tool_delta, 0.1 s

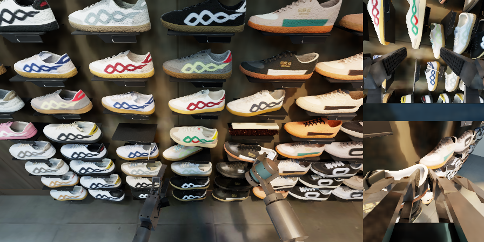R 492 740 569, 63 44 64, 71 -1 -70, 18. L -64 656 410, 22 12 97, 12 98 -15, 78. Base. Camera 810, 0 66 75, 100 0 0

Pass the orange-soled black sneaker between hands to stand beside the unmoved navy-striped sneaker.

R500500500500500500482 L500500500500500500502
